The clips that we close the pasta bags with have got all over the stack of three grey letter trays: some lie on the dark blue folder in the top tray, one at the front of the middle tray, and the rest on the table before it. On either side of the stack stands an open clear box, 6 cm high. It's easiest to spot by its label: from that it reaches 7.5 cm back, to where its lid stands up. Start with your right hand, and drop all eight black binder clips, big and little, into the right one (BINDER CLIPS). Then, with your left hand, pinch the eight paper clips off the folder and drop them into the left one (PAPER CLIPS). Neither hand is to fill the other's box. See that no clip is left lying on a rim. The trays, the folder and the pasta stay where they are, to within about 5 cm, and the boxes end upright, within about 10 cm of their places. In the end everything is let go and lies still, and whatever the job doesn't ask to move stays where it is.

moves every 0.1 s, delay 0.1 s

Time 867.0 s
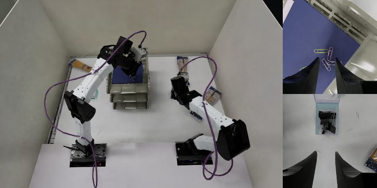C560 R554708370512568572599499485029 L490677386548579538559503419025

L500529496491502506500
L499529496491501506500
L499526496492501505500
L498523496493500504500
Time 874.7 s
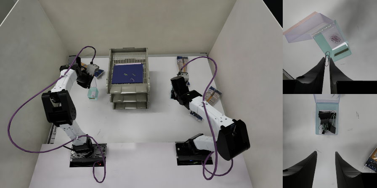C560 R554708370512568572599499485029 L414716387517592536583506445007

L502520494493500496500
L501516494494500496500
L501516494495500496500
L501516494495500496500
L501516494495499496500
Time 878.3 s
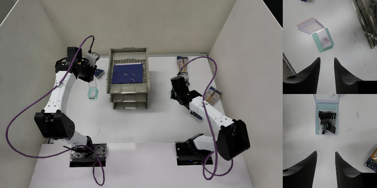C560 R554708370512568572599499485029 L428682383515580558590513458022

L560449511507486489500
L566459512505486488500
L573479512500486487500
L577491511497485487500
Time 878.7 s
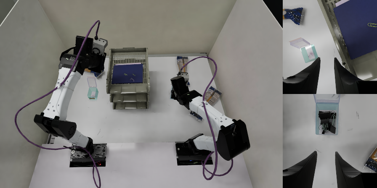C560 R554708370512568572599499485029 L450660385521570569593507465022

L577512508493484489500
L576527507491483492500
L558546506488483497500
L541558507487483502500
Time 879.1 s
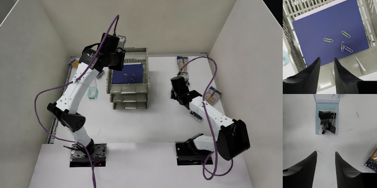C560 R554708370512568572599499485029 L479662384523572565596494472022

L519553508489484504500
L506544509492486505500
L500535510495490505500
L500532510496493505500
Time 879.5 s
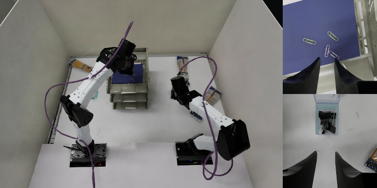C560 R554708370512568572599499485029 L483672384516579560598494482022

L502527509497495505500
L503523509498496504500
L503520509499497503500
L502518508499497503500
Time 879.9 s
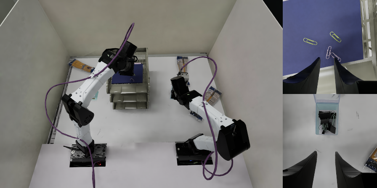C560 R554708370512568572599499485029 L483675384513580558599495485022

L503517508499498503500
L503514509500498503500
L503513509500498502500
L503510507
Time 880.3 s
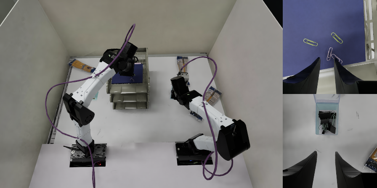C560 R554708370512568572599499485029 L483679385510581557599497486022

L503505504
L502499502
L501497501
hold
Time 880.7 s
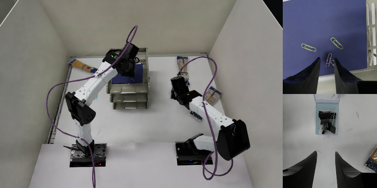C560 R554708370512568572599499485029 L484680386509581558599498487022

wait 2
L501503499499503501500
L503507499497506503500
L503509499496506503500
L503512499496505503500
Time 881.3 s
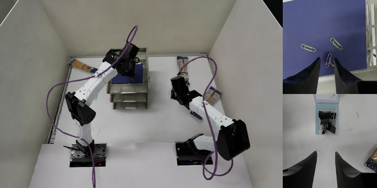C560 R554708370512568572599499485029 L484681387509581557599499486022

L502509498496504502500
L502504497498504501500
L501503497498504500500
L501504497498503500500
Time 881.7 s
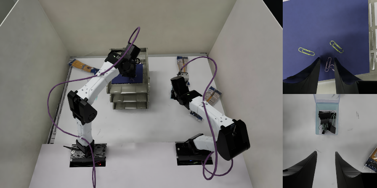C560 R554708370512568572599499485029 L484683387508582556599500485022

L502505497498503500500
L502505497498503500500
L501505497498503500500
L501505496498503500500
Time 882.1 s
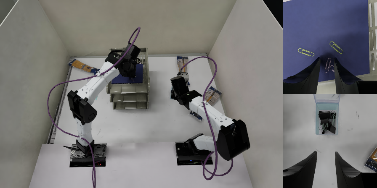C560 R554708370512568572599499485029 L484684387508582556599500485022

L501505495498503500495
L500505495497503501495
L499505494497503501492
L498505494496503501492
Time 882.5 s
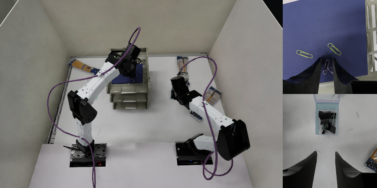C560 R554708370512568572599499485029 L485684388509581557599500484017

L497505494496502501493
L496505494497502502495
L496505494497501502495
L496504494497500502495
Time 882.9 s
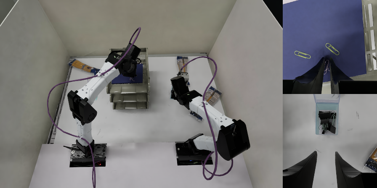C560 R554708370512568572599499485029 L486684388511581557598499482008

L495505495497500502495
L496504496497500502495
L496504496497500502506
L497498495498500502500
L497492496498500502500
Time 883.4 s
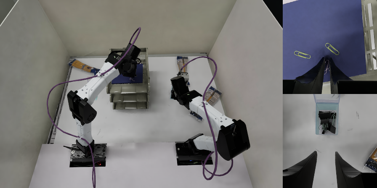C560 R554708370512568572599499485029 L486684388511581557598499482007

L497492496498500502500
L499492500
L505493507502499498500
L507493510504499497500
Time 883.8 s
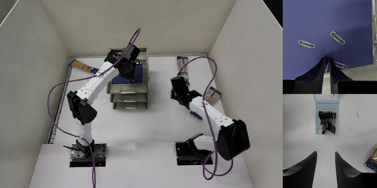C560 R554708370512568572599499485029 L483684383508585551598502481007

L508492512505499496500
L508492512505499496500
L508492512505499496500
L508493511505499496500
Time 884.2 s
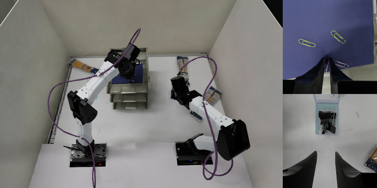C560 R554708370512568572599499485029 L483684383508586551598503481007

L507493509505499497500
L505493508504499497500
L504493507504499497500
L502494505503499498500
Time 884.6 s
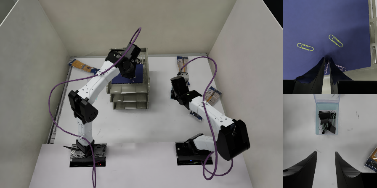C560 R554708370512568572599499485029 L484683385509585553598501481007

L502495503
L501497501
L499497500
hold
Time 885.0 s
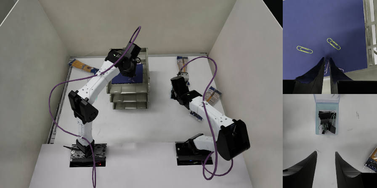C560 R554708370512568572599499485029 L485682386510583554598500481007

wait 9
L499496499501500500500
L499492499502500499500
L499484499504500497500
L499476500506500496500
L499466501508500494500
L498456502511499492500
L482440505515496489500
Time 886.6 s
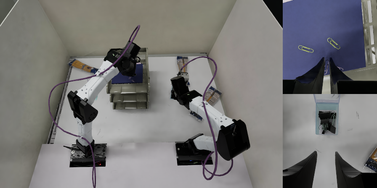C560 R554708370512568572599499485029 L485679387511582556598499482007

L466429506517492487500
L440437508517486488500
L421450510515481489500
L413483506508478493500
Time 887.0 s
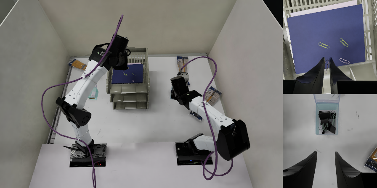C560 R554708370512568572599499485029 L469660388511570570599491494007

L415511504502478496500
L426538503497480498500
L434552503495482498500
L442559501495483498500
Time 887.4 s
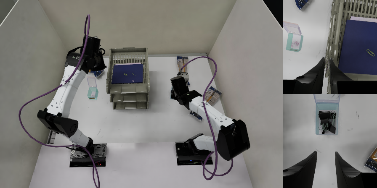C560 R554708370512568572599499485029 L440669387491573568597492521007

L447560501496484497500
L454564501496486497500
L459567501495488496500
L467571504493490496500
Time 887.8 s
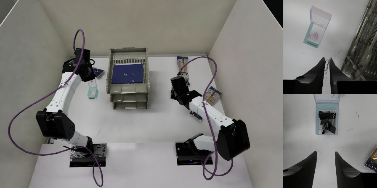C560 R554708370512568572599499485029 L423689384480580557592496538007

L474573508492492496500
L485567514492495496500
L493562515491498496500
L499543513494500497500
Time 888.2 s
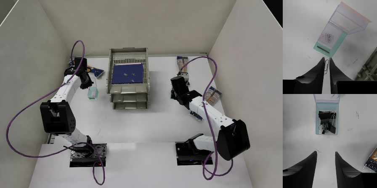C560 R554708370512568572599499485029 L413710384475586545588500548007

L502530512497500497500
L503519508499500497500
L502516507499500497500
L503513504499501497500
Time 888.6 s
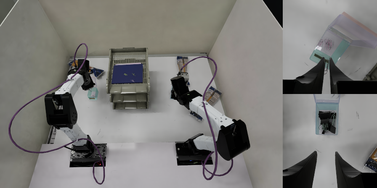C560 R554708370512568572599499485029 L413719387475588541587502549007

L503511503499501497500
L503508502499501497500
L502508501
L502508501499501497500
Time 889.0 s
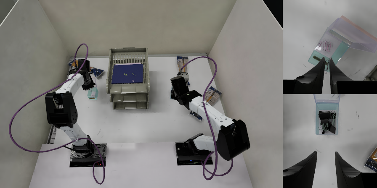C560 R554708370512568572599499485029 L413720388475588541587502549007

L502508501
L502507500
L502505500
L502503499
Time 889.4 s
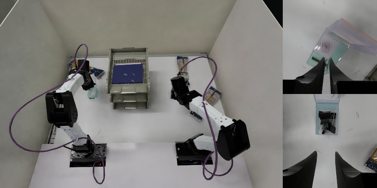C560 R554708370512568572599499485029 L413721388477588541588500548007

L501502499
L500501498
L500501498
L500501498
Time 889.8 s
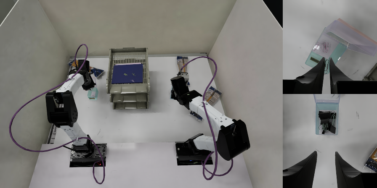C560 R554708370512568572599499485029 L413721388478589541588499548007

hold
hold
L499500499499500501514
L499500500500500501511
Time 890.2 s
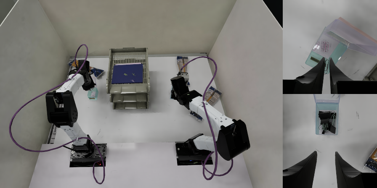C560 R554708370512568572599499485029 L413722388478589541588500548008

L499500500500500501508
hold
hold
hold
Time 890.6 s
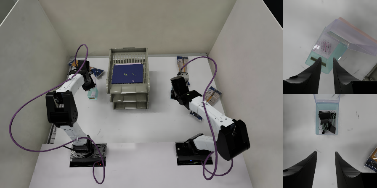C560 R554708370512568572599499485029 L413722388478589541588500548018

L499490495501499501500
L499481490503499501500
L505455486508498502511
L510430483514498502511
L521409491518500502508
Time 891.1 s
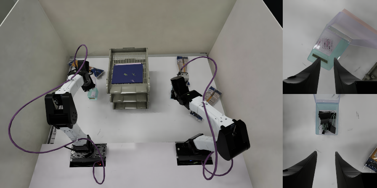C560 R554708370512568572599499485029 L413718386477588542587499548025

L532403499519502501500
L543407509517504500500
L548414512515504499500
L554423510512505499500
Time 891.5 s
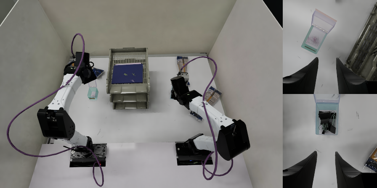C560 R554708370512568572599499485029 L424689388479577561590490542029

L557429510511506498500
L565443510508507498500
L570453508506507498500
L576466504504508499500
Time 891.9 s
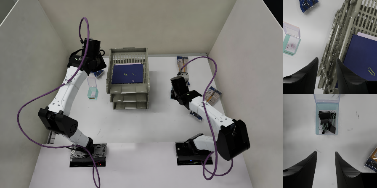C560 R554708370512568572599499485029 L448665394490566574594482528029

L580475501504509500500
L580496496501508502500
L578512495498507504500
L560532494494504508500
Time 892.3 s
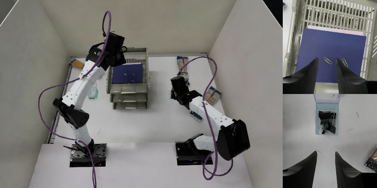C560 R554708370512568572599499485029 L474661395500564577597482516029

L544544494492502510500
L519540494492499510500
L504527495495497508500
L495516496497496505500
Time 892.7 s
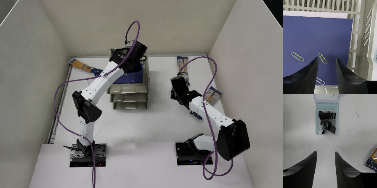C560 R554708370512568572599499485029 L489676394498571570599492510029

L494511495499497504500
L496508495499498503500
L498501497
L500492499503498499500
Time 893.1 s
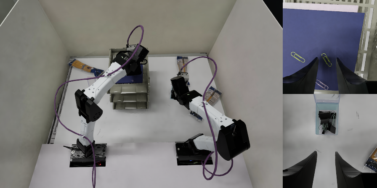C560 R554708370512568572599499485029 L488682392493574566599498512029

L500491500503498499500
L500491500503498499500
L500491499503498499500
L500491499503498499500
L501492499
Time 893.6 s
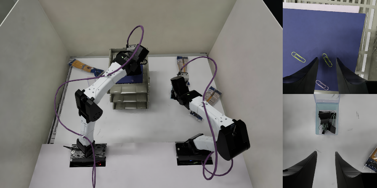C560 R554708370512568572599499485029 L488682393492574567599498513029

L500493500
L499493500
L499493500
L499494500
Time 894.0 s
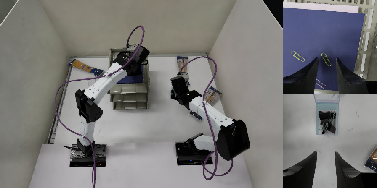C560 R554708370512568572599499485029 L488681392492573568599498514029

L499494500
L499494500
L500495500
L499496500
hold
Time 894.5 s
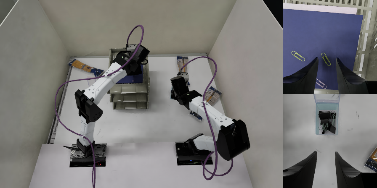C560 R554708370512568572599499485029 L488680393492572569599497514029

hold
L500502500
L500503500
L500503500
L500503500
L500503500
L500503500
L500503500
L500503500
L499507500497500502500
L498511500496499503500
L498513500495499504500
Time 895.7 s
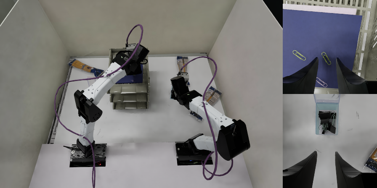C560 R554708370512568572599499485029 L488679392493572569599497514029

L499518500495500504500
L500521500495500504500
L500521500496500503500
L500521500496500503500
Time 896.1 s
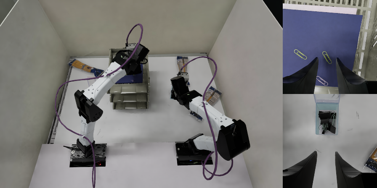C560 R554708370512568572599499485029 L488679392492573568599498514029

L501521500496500503500
L502516502498500502500
L502516502
L502516502
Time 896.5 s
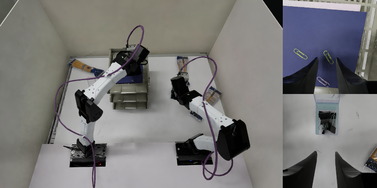C560 R554708370512568572599499485029 L487681391491574567599499514029

L502513502
L502510503499499501495
L502509503499499500495
L501509503499499501492
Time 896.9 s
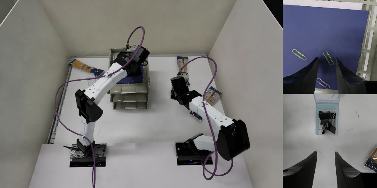C560 R554708370512568572599499485029 L487682391490574566599500514026

L501509502499500501492
L501509501499500501492
L501507501499500501492
L501505501499500500493
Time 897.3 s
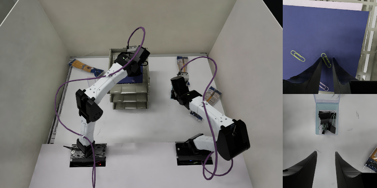C560 R554708370512568572599499485029 L488683392490574567599500514015

L500505499498500501494
L501505499498500500495
L501505499498500500495
L501504498498500500495
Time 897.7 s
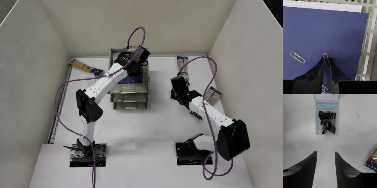C560 R554708370512568572599499485029 L488683392490574567599500515008

L501504498498501500495
L501504498498501501495
L500498498498501501506
L501492498
L500493497
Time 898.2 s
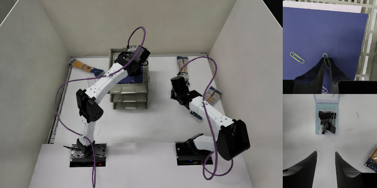C560 R554708370512568572599499485029 L488683393490574567599500515008

L498493496
L497493495
L497493495
L497493494
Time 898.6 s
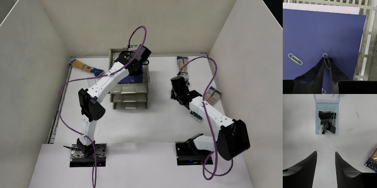C560 R554708370512568572599499485029 L489683393489574566599501515008

L497493494
L497493495
L497494495
L497494496
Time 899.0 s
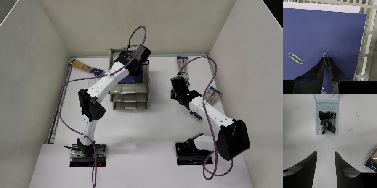C560 R554708370512568572599499485029 L488683393489575566599501515008

L499494498
L499494498
L498494498
L499494499
